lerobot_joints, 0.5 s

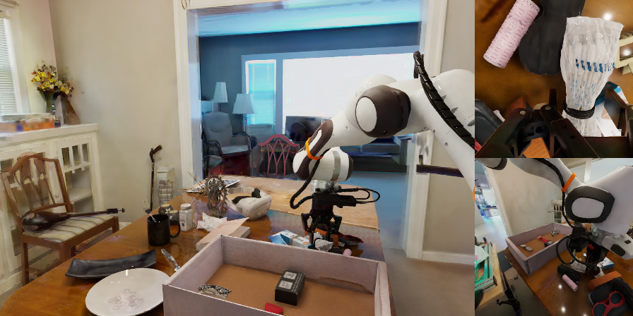R joints -42 44 -11 -88 17 124 -4, 441 -501 39, -1 18 -98, 84 54 9, 53. Camera 197 548 539, 47 -86 -19, -88 -48 -1
{"j1.pos": -41.6, "j2.pos": 44.4, "j3.pos": -10.8, "j4.pos": -88.0, "j5.pos": 17.1, "j6.pos": 124.2, "j7.pos": -4.1, "grip.pos": 61}

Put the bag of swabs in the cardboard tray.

{"j1.pos": -41.8, "j2.pos": 44.6, "j3.pos": -10.7, "j4.pos": -87.4, "j5.pos": 17.0, "j6.pos": 123.8, "j7.pos": -4.1, "grip.pos": 60}
